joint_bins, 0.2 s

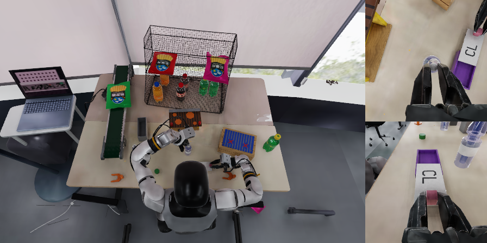R joints -20 -55 31 26 38 -28 80, 223 -137 40, -2 91 -42, 100 3 1, 14. L joints -81 41 -49 -2 -59 76 -26, 313 -4 134, 18 -51 -84, -94 -34 0, 9. Camera -146 44 1126, 51 -2 -86, -1 -100 2

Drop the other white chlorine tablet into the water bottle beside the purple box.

128 128 128 128 128 128 128 0 129 127 126 129 127 126 130 0
